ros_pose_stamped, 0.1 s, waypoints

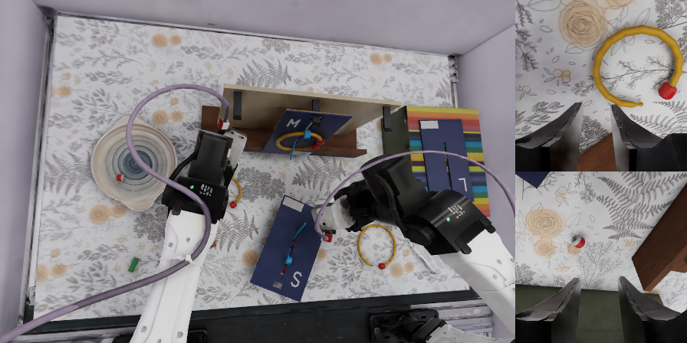R 344 -121 116, 13 10 -99, 91 38 16, 30. L 359 205 56, 27 -16 -95, -40 -92 4, 23. Camera 315 218 702, 12 -19 -97, -1 -98 19
right_pose: {position: {x: 0.3436, y: -0.1211, z: 0.1161}, orientation: {x: 0.551, y: 0.831, z: 0.076, w: 0.028}}
right_gripper: {position: 0.0299}
left_pose: {position: {x: 0.3589, y: 0.2054, z: 0.0562}, orientation: {x: 0.967, y: -0.199, z: 0.148, w: 0.053}}
left_gripper: {position: 0.0230}

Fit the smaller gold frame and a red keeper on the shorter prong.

right_pose: {position: {x: 0.3400, y: -0.1367, z: 0.0928}, orientation: {x: 0.463, y: 0.886, z: 0.036, w: -0.017}}
right_gripper: {position: 0.0309}
left_pose: {position: {x: 0.3584, y: 0.2051, z: 0.0559}, orientation: {x: 0.966, y: -0.204, z: 0.148, w: 0.057}}
left_gripper: {position: 0.0240}
